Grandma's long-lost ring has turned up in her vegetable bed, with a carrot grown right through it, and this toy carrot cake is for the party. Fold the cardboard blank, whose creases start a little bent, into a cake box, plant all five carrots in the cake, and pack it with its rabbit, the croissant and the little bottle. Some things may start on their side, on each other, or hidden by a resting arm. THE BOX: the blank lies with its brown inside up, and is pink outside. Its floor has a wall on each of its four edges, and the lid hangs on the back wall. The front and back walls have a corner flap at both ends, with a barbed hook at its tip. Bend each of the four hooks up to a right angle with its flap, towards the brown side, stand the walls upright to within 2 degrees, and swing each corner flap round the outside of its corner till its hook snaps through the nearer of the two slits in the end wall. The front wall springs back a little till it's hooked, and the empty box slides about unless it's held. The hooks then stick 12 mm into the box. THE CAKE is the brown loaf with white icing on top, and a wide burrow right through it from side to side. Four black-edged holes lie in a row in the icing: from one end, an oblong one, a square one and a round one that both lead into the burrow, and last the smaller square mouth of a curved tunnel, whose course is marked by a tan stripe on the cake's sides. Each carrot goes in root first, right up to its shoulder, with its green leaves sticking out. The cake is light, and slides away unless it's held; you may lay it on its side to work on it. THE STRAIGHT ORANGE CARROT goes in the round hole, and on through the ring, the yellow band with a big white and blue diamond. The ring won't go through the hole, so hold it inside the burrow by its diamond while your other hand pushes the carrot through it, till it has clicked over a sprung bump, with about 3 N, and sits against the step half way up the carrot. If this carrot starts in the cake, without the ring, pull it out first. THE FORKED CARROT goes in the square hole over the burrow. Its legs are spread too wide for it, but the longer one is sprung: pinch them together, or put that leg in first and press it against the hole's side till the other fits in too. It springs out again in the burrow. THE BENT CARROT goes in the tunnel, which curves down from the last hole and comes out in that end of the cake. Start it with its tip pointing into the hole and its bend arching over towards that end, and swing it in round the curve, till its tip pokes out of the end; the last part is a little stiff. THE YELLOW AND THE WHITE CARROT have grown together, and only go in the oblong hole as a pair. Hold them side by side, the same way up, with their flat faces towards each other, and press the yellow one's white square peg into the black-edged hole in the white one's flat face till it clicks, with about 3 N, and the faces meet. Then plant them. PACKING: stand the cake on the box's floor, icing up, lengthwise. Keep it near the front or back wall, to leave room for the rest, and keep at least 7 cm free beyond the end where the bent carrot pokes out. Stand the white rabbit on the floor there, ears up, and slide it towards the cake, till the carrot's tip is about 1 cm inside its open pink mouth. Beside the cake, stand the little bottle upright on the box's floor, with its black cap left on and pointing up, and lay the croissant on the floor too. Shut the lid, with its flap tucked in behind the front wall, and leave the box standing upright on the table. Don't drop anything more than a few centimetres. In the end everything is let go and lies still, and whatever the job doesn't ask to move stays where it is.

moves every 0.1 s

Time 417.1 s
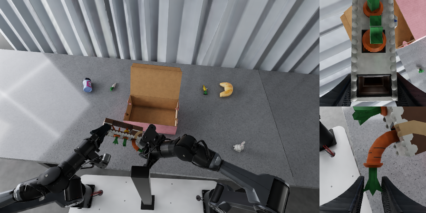C556 R489670310436575517544517588021 L454653328548516587460591505046

R490495504489524503490 L492493505503496502490
R490496505490524502490 L491494505503495502490
R491496506491520502490 L492493505503495502490
R493497506493517501490 L492493505502495501490
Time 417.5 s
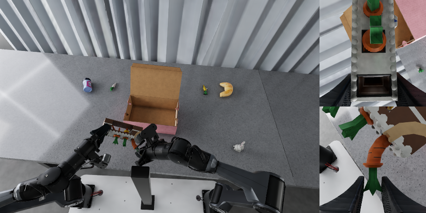C556 R486669310439575524564529571021 L454653328547516587459591505046

R496499506497510500490 L492493505503495501490
R497499505499506500490 L492493506503495501490
R499500505 L492493506503495501490
R499500505 L492493506503496501490
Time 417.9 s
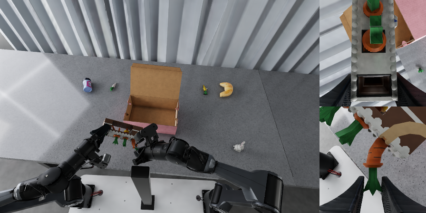C556 R486669310440576525568533565021 L454653328547516587460591505046

R499501505 L492493505503496501490
R499501505 L492493505503496502490
R499501504 L492493505503495502490
R499501504 L492493505503495502490
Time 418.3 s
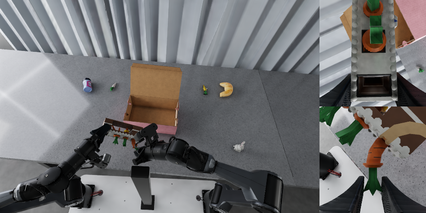C556 R486669310440576525569533565021 L454653328547516587459591505046

R499501505 L491493505502495501490
R499500505503499499490 L491493505503495501490
R499500505503499499490 L492492505503495501490
R499500505503499499490 L492493506503495501490
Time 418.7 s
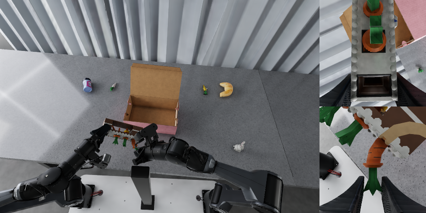C556 R486669310440576525569533565021 L454653328547516587459591505046

R499500505503499499490 L492493506503496501490
R499500505503499499490 L492492506503496501490
R500500504 L493492505503496502490
R500500503 L493493504503496501490
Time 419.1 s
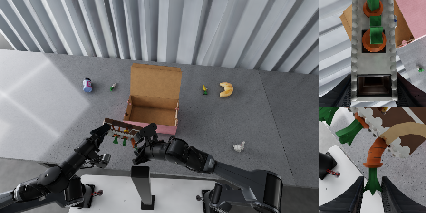C556 R485669311440576526568531566021 L454653328547516587459591505046

R500500503 L492493504502496501490
R500500502 L492493505502496501490
R500500502 L493492505503496501490
R500499502 L494492504503496501490
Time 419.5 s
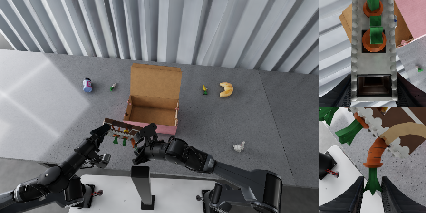C556 R485669311440576526568531566021 L454653328547517587459591505046

R500499502 L493492504503496501490
R500499502 L493492504503496501490
R500499502 L493492505503496501490
R500499502 L493492505503496501490
R500499502 L492492505503496501490
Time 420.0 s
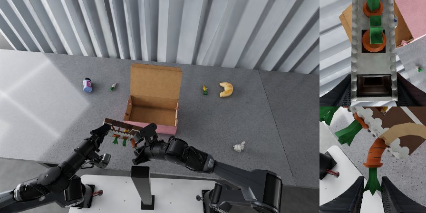C556 R485669311441576526568531566021 L454653328547516587459591505046

R500499502 L493492504503496501490
L494492504503496501490
L493492504503496501490
L492492505503496501490
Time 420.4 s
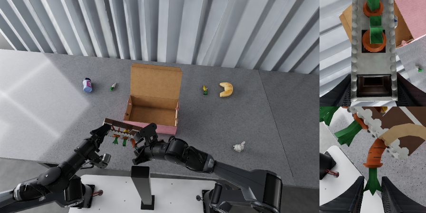C556 R485669311441576526568530566021 L454653328547516587459591505046

L492492505503496501490
L493492505503496501490
L494492504503496501490
L494493504502496501490
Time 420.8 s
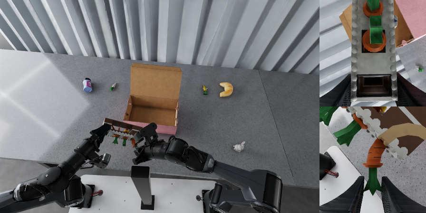C556 R486669311441576526568530566021 L454653328547516587459591505046

L493493504502496501490
L493492505503496501490
L492492505503496501490
R499500501500500501490 L493492505503496501490
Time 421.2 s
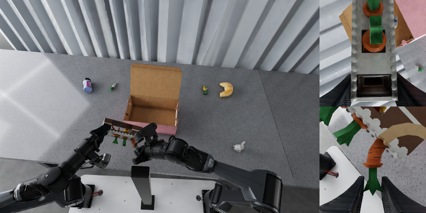C556 R486669312441576527568530566021 L454653328547516587459591505046

R498501501501500503490 L494492504503496501490
R496501501498506503490 L494493504503496501490
R495500501494512503490 L493493505503496501490
R493498501490518503490 L494492504503497501490
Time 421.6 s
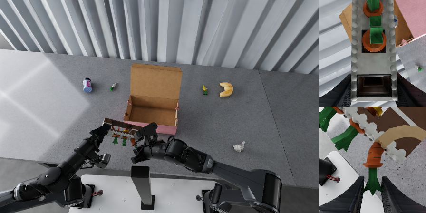C556 R484669313440575529572534560021 L453653328546516587459591505046

R492497501488521503490 L494492504503497501490
R493498501487523502490 L495493504503497501490
R495497501487523501490 L496493503502497501490
R496498502489521501490 L496493503502498501490
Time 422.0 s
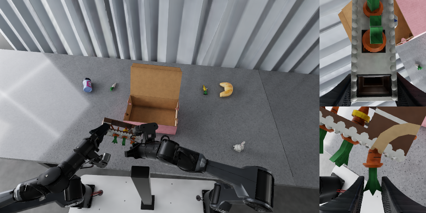C556 R482668313446577533583543535021 L453653328546516588459591505046

R497498502491518500490 L496493503502498501490
R499498502494513500490 L496492503503498501490
R501498501496509500490 L496491503503498500490
R502498500498504500490 L496491503503497500490
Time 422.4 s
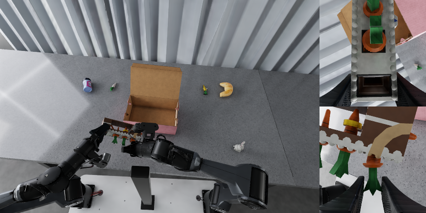C556 R481668314450579535587546520021 L453653328546517587458591504046

R502499499 L496491503503497500490
R502499499 L496492503503497500490
R502499499 L496492503503497500490
R503499499 L496492503503497500490
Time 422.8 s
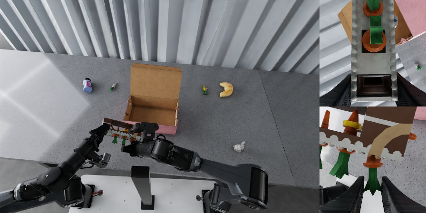C556 R481668314450579535587546520021 L453653328545516588459591504046

R503499499 L496492503502498500490
R502499499 L496492504502498500490
R502499499 L497492503503498501490
R502499499 L496491503503498501490
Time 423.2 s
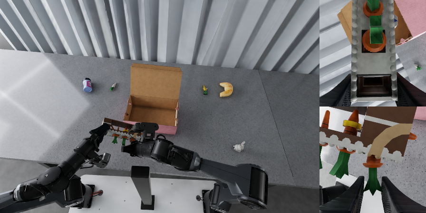C556 R481668314450579535587546520021 L453653328546517587459591504046

R502499499 L496491503503497501490
R502499499 L496491503503497500490
R503499499 L496491503503497500490
R502498499 L496491503503497500490
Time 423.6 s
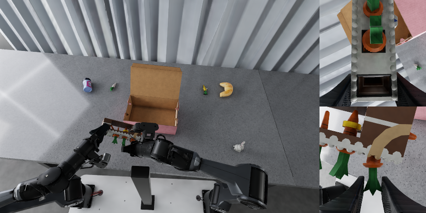C556 R481668314450579535587546520021 L453653328545517587458591504046

R502498499 L496491504503498500490
R502498499 L496491504503498500490
R503498499 L497491503503498500490
R503499498 L496492503503498500490
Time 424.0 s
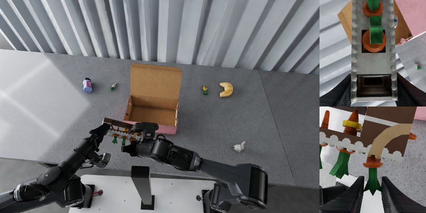C556 R481668315450579535587546519021 L453653328546517587458591504046

R502499498 L496492503503497500490
R502499498 L496492503503497500490
R502499498 L496492503502497500490
R502499498 L496492503502497500490
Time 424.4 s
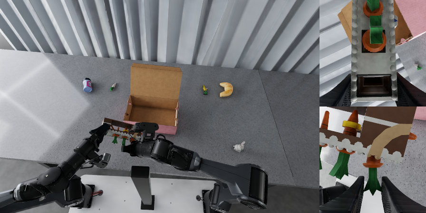C556 R481668314450579535587546519021 L453653328545517588459591504046

R502499498 L496492503503497501490
R502499498 L496492503503497500490
R502499499 L495491504503497500490
R502498500 L495491504503497500490
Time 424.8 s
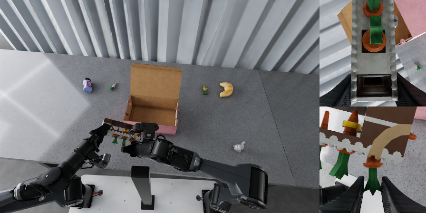C556 R481668314451579535587545519021 L453653328546517587459591504046

R502499500 L496491504503498500490
L495491504503497501490
L496491503503498501490
R502499499 L495491503503497500490
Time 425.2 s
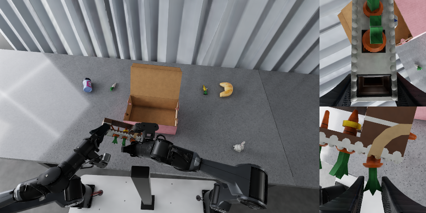C556 R481668314451579535587545519021 L453653328546517587458591504046

L495491504503497500490
R501499500498499500490 L495491504503497500490
R500499501496498499490 L495491504503497500490
R499498503493504500490 L496492503503497500490
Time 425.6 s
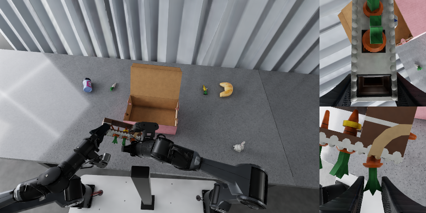C556 R481667314451580533587546519021 L453653328546516587459591504046

R497499504490511500490 L495492503503497501490
R495499506489518501490 L495492503503497501490
R494498508488522501490 L495492504503497501490
R494498509486525503490 L496492504503497501490
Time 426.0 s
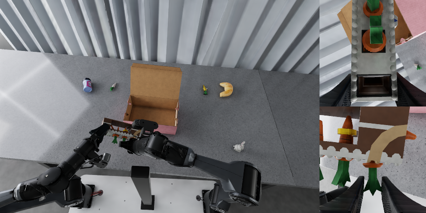C556 R480667316457584533589545503021 L453653328545517588459591504046

R495497509485528504490 L496492503503498501490
R497497508487525504490 L496491503503498501490
R497497508489522504490 L497491503503498501490
R498496507493516504490 L497491503503498501490
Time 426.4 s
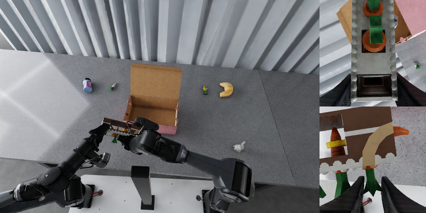C556 R479667317464588532587544479020 L452653329545517588459591504046

R498496506495511504490 L498491503503499501490
R498495506497507504490 L498491502503499501490
R498495505498506504490 L499491502503499501490
R499495505498505504490 L499491502503499500490
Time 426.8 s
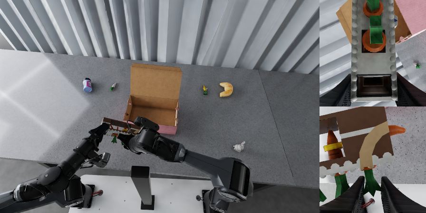C556 R479668317465588531586543475020 L452653329544517588458591504046

R498495505499505504490 L499491502503499500490
R499495504499504503490 L499491502503499500490
R499495504500502503490 L499491502503499500490
R500496502503497503490 L499491502503499500490
R500496501505492503490 L499491502503499500490
R501497500505491503490 L499492501
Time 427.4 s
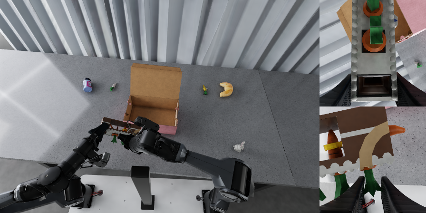C556 R479667317463587532586545478020 L452653329544516588458591505046

R501497499505491502490 L499493501
R501497499503494501490 L499495501
R500498499502496501490 L499495501
R500498499 L499496501
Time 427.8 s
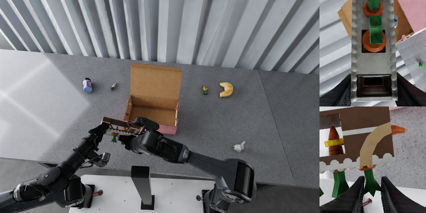C556 R479667317461586533587546484020 L452652329544515588457590506046

R500498499 L499496501
R500498499 L499496501
R500498499 L499496501
R500498499 L499496501
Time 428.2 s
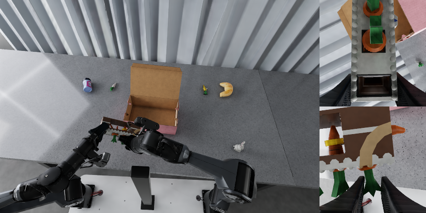C556 R479667317460586533587546485020 L452652329544515588457590506046

R500498499 L499496501
L500496501
L500497501
L499497501
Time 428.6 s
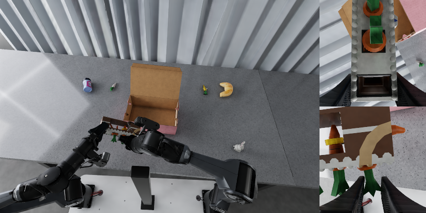C556 R479667317459585533587547486020 L452652329544515589458591506046

L499498501
L500498500
L500498500
L500498500
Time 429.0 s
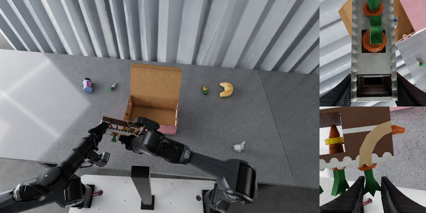C556 R479667317459585533587547486020 L452652329544515589458591506046

L500498501
L500498501
L500498501
L500498500
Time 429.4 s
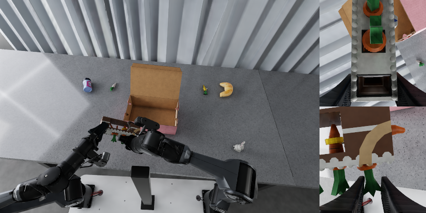C556 R479667317459585533587547486020 L452652329544515589458591506046

L500498500
L500498501
L500498501
L500498500
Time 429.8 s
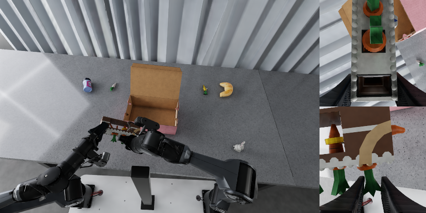C556 R479667317459585533587547486020 L452652329544515589458590506046

L500498500
L500498501
L500498501
L500498501
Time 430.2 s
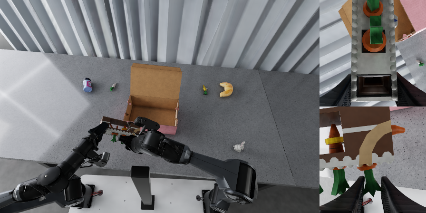C556 R479667317459585533587547486020 L452652329544515589458590506046

L500498500
L500498500
L499498499500498499490
L499498497501496499490
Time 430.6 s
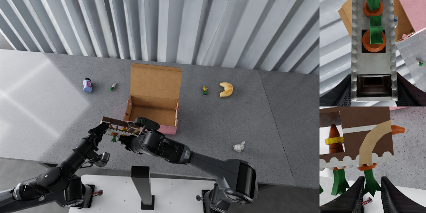C556 R479667317459585532587547486020 L452652329543515589458591505046

L499498495512502519490
L499498493524509539490
R500499503 L499499493532514556490
R501495506 L498504493537516567490
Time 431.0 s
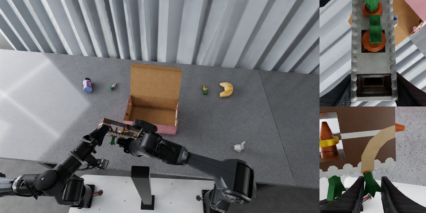C556 R477669315459586530588546486020 L454647325552508585441575530046

R504492508502502501490 L496513500520504557490
R510490509503502500490 L493521505511496544490
R513488508503502499490 L489526508505491533490
R513488508503502499490 L487529509505491528490
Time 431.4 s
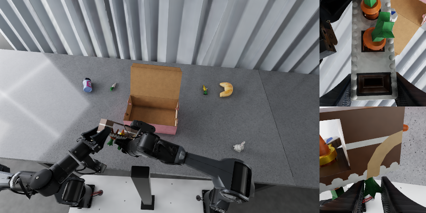C556 R475670315458586529587548486020 L456643323557508582431558543046

R514488508503502499490 L486529510505491528490
R514488508503502499490 L486529510505491527490
R514488508503502499490 L486529510506491527490
R514488508503502499490 L486529510506491527490
R514488508503502499490 L486529510505491527490
R513489508503502499490 L486529510505491527490
